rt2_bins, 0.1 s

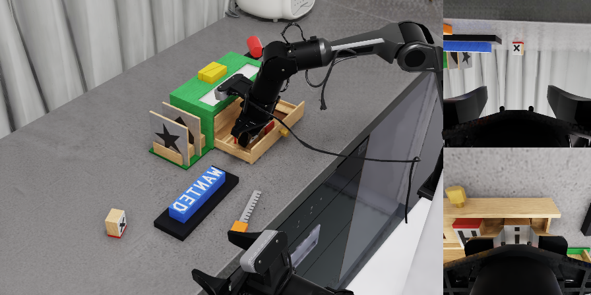R 388 -53 35, 26 1 -97, -5 100 0, 34. L 184 303 105, 99 2 -14, -2 100 -3, 89. Camera -188 752 806, 49 -60 -63, -78 -63 0

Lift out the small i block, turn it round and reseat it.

0 128 127 130 128 128 128 255 128 128 128 128 128 128 0
